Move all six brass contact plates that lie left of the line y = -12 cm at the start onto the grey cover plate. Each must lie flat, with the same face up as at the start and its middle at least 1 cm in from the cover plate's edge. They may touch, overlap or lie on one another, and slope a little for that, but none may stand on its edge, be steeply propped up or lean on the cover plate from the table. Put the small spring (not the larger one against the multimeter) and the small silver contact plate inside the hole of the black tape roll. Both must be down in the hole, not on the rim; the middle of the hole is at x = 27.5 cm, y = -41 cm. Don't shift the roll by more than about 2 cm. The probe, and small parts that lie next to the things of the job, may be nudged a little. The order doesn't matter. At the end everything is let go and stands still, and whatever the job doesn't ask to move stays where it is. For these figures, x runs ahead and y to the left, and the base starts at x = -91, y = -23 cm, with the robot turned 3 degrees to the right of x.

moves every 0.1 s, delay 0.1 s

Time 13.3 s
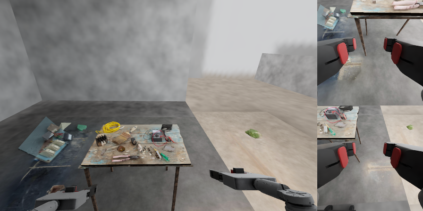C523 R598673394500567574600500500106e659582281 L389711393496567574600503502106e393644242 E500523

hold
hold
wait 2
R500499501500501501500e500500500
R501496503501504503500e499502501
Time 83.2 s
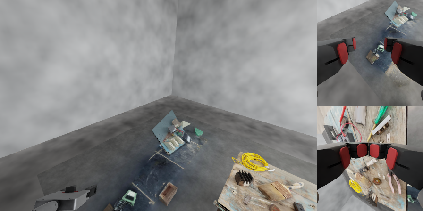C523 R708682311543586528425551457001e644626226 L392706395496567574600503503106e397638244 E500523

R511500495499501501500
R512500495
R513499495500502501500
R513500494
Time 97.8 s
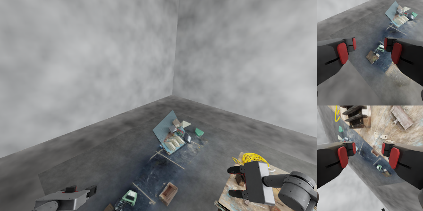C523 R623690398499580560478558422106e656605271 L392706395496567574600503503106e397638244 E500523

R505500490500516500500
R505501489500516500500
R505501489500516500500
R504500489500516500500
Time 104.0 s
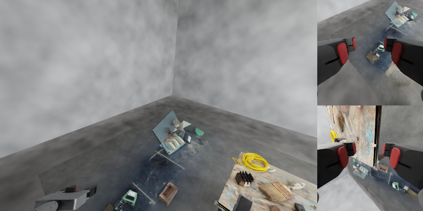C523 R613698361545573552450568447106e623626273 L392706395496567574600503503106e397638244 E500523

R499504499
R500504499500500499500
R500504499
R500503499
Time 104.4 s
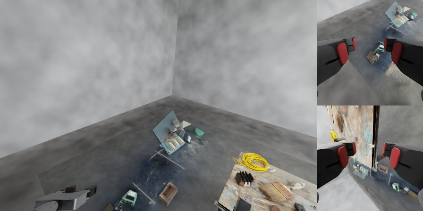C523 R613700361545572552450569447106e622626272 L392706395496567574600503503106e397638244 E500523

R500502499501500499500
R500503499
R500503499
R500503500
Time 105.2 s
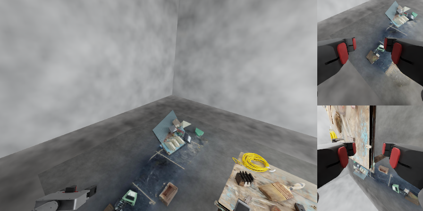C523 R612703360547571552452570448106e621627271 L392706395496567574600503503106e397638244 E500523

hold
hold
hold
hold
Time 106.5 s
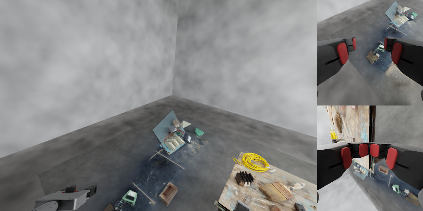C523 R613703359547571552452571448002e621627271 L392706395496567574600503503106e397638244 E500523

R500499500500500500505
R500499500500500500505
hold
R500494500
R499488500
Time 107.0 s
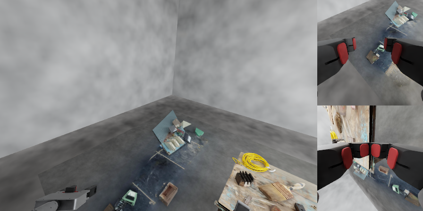C523 R613702359547571552452571448002e621627271 L392706395496567574600503503106e397638244 E500523

R499486499
R499488499
R500488500
R501486500
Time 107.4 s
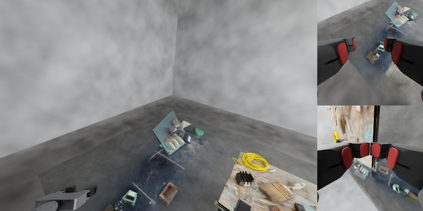C523 R613698359548571552452571448002e621627272 L392706395496567574600503503106e397638244 E500523

R501485501
R500486501
R501486500
R501489500
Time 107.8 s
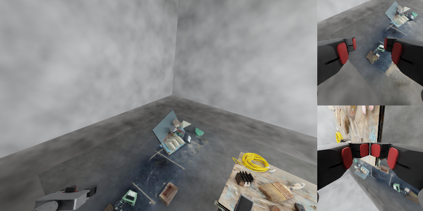C523 R613692359548571552452571448002e621626273 L392706395496567574600503503106e397638244 E500523

R500495500
hold
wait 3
R503495502500500500522
R506490503500500500522
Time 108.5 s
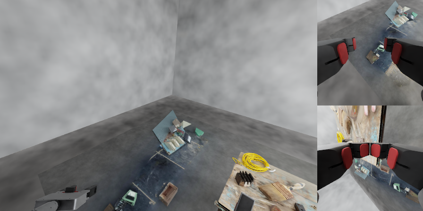C523 R613689359547571552452571448013e621625274 L392706395496567574600503503106e397638244 E500523

R505491503
R503496501
hold
R500500500500500500507
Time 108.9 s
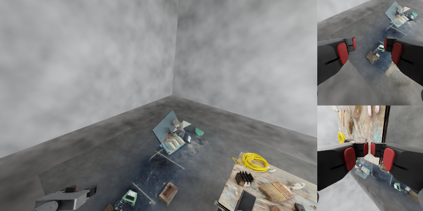C523 R615686360547571552452571448012e622625275 L392706395496567574600503503106e397638244 E500523

R500500500500500500511
R500500500500500500511
R500499500500500500508
hold
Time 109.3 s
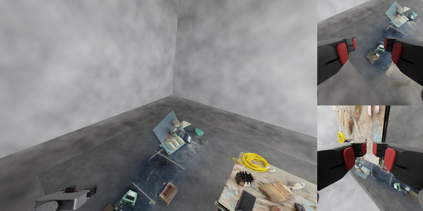C523 R615686360547571552452571448030e622625275 L392706395496567574600503503106e397638244 E500523

hold
hold
hold
R500500500500500500507
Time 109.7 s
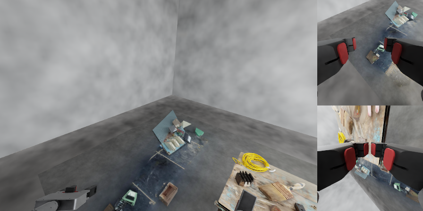C523 R615686360547571552452570448010e622625275 L392706395496567574600503503106e397638244 E500523

R500500500500500500511
R500500500500500500511
R500500500500500500506
hold
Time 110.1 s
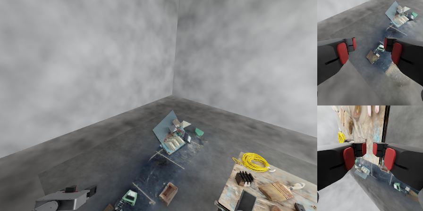C523 R614687360547571552452570448028e622625275 L392706395496567574600503503106e397638244 E500523

hold
R500500500500500500505
R500500500500500500505
R500500500500500500509
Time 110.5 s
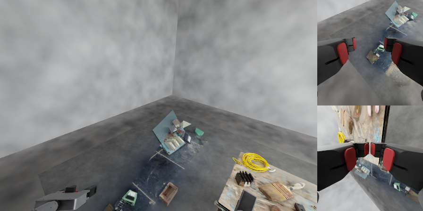C523 R614687360547571552452570448012e622625275 L392706395496567574600503503106e397638244 E500523

R500500500500500500510
R500500500500500500511
R500500500500500500511
R500500500500500500506
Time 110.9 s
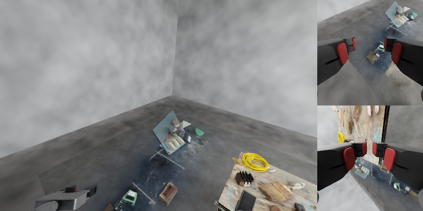C523 R614687360547571552452570448030e622625275 L392706395496567574600503503106e397638244 E500523

hold
hold
hold
R500500500500500500506
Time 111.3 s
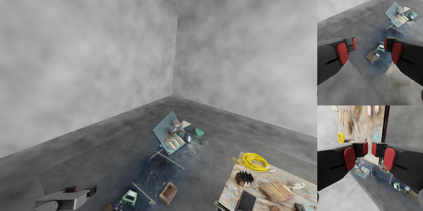C523 R614687360547571552452570448016e622625275 L392706395496567574600503503106e397638244 E500523

R500500500500500500510
R500500500500500500514
R500500500500500500507
hold
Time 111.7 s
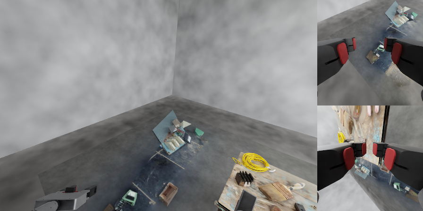C523 R614687360547571552452570448029e622625275 L392706395496567574600503503106e397638244 E500523

hold
hold
R500499500500500500507
R500499500500500500510
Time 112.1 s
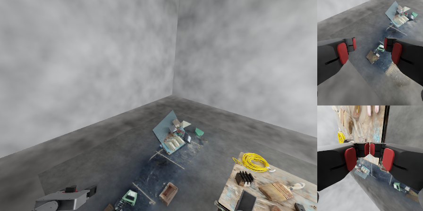C523 R614687360547571552452570448011e622625275 L392706395496567574600503503106e397638244 E500523

R500500500500500500513
R500500500500500500508
hold
hold
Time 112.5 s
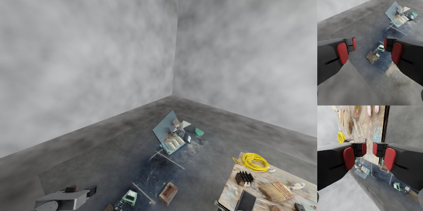C523 R614687360547571552452570448028e622625275 L392706395496567574600503503106e397638244 E500523

hold
hold
R500500500500500500509
R500500500500500500514
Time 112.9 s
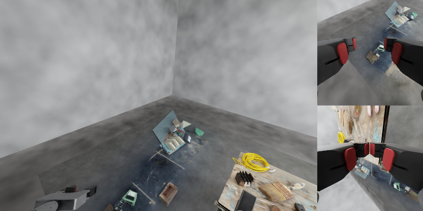C523 R614686360547571552452570448020e622625275 L392706395496567574600503503106e397638244 E500523

R500500500500500500508
hold
hold
hold
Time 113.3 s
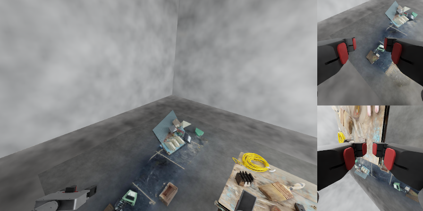C523 R614686360547571552452570448027e622625275 L392706395496567574600503503106e397638244 E500523

hold
R500500500500500500505
R501500500500500500509
R500500500500500500512
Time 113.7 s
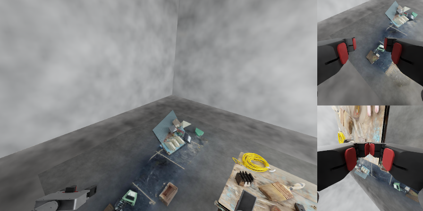C523 R614687360547571552452570448019e622625275 L392706395496567574600503503106e397638244 E500523

R500500500500500500509
hold
hold
hold
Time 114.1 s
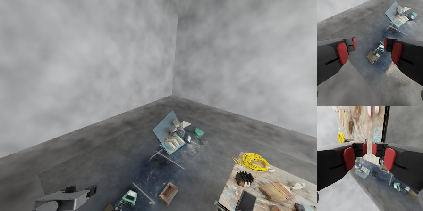C523 R614686360547571552452570448024e622625275 L392706395496567574600503503106e397638244 E500523

hold
R500499500500500500508
R500500500500500500510
R500500500500500500512
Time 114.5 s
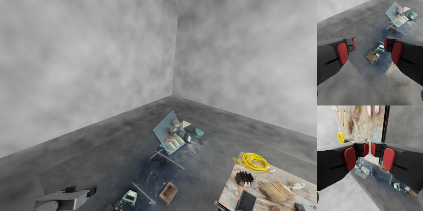C523 R614686360547571552452570448026e622625275 L392706395496567574600503503106e397638244 E500523

R500500500500500500509
hold
hold
hold
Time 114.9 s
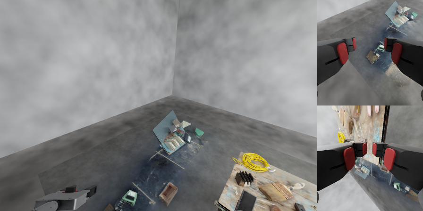C523 R614686360547571552452570448021e622625275 L392706395496567574600503503106e397638244 E500523

hold
R500500500500500500510
R500499500500500500517
R500499500500500500506
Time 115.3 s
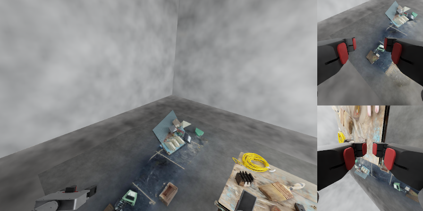C523 R614686360547571552452570448029e622625275 L392706395496567574600503503106e397638244 E500523

R503499505500502502540
R507498509500504504540
R507497510500504505540
R506497509500503505540
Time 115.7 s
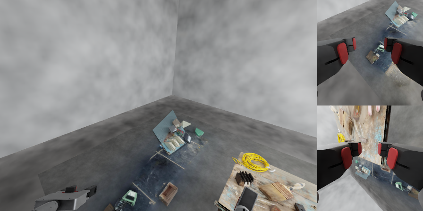C523 R616686363546573551447568450080e623624276 L392706395496567574600503503106e397638244 E500523

R506497508500503504516
R506498507500503504500
R504498505500502503500
R504498505500502502500
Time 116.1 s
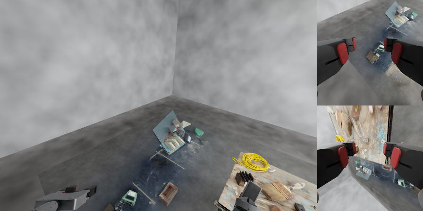C523 R619685366544576549441565452106e625622278 L392706395496567574600503503106e397638244 E500523

R504499505500502503500
R503499505500502503500
R503498504500502502500
R503498504500502502500
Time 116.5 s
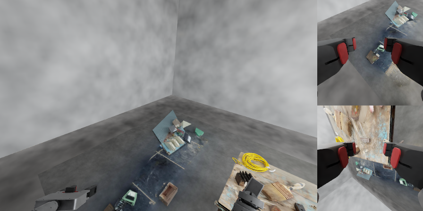C523 R621684368542577547437563454106e626621279 L392706395496567574600503503106e397638244 E500523

R502499504
R502499504500501502500
R502499503
R502499503500501502500
